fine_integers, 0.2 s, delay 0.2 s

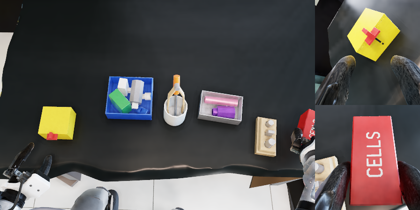R 363 -373 77, 72 -16 -68, -21 -98 0, 46. L 170 257 54, 94 2 -34, -24 -66 -71, 41. Camera 91 -61 740, 37 9 -92, 24 -97 0
36318,-37314,7684,27837,-2917,12227,4644,16979,25672,5439,-20449,9084,-14163,4104

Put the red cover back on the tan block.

35186,-30597,11105,28705,180,12973,3457,17004,25675,5443,-20437,9095,-14166,4066
